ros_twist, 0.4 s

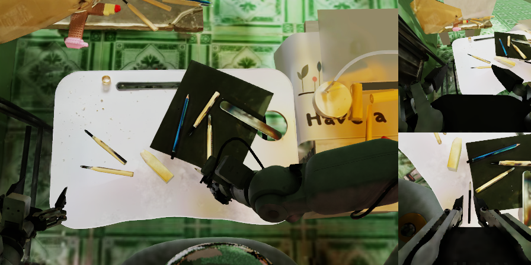R 310 -20 61, 25 36 -90, 82 -57 1, 22. L 299 341 159, 78 -21 -59, -26 -97 0, 92. Camera 119 16 1220, 25 -1 -97, -4 -100 0

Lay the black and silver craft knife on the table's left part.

right_twist: {linear: {x: -0.004, y: -0.026, z: -0.005}, angular: {x: 0.01, y: 0.00, z: -0.02}}
right_gripper: {position: 0.021}
left_twist: {linear: {x: 0.000, y: 0.000, z: 0.000}, angular: {x: 0.00, y: 0.00, z: 0.00}}
left_gripper: {position: 0.092}
